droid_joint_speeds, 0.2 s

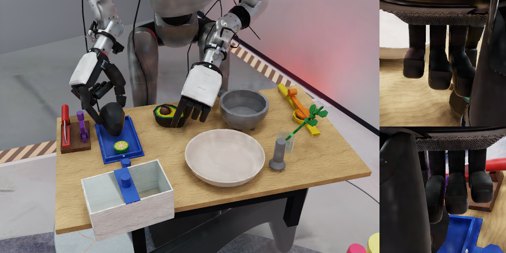R joints 41 -32 6 -32 -2 -1 -56, 50 -235 236, 48 42 -78, 57 -81 -9, 64, tips 7 70 201, -10 190 197, -14 78 131, -32 79 122, -51 87 115. L joints -17 23 -50 -28 75 25 -8, 82 -57 203, -40 -55 -73, -82 57 2, 45, tips -53 -82 192, -71 -179 185, -50 -79 119, -66 -78 108, -83 -83 96. Camera 949 -281 874, -76 22 -62, 28 96 0

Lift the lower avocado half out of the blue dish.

[-0.16, 0.03, 0.06, 0.13, -0.02, 0.02, 0.00, 0.57, 0.000, 0.000, 0.000, 0.000, 0.000, 0.000, 0.000, 0.000, 0.000, 0.000, 0.000, 0.000, 0.000, 0.000, 0.000, -0.02, -0.01, 0.02, 0.06, -0.04, -0.02, 0.03, 0.76, 0.000, 0.000, 0.000, 0.000, 0.000, 0.000, 0.000, 0.000, 0.000, 0.000, 0.000, 0.000, 0.000, 0.000, 0.000]
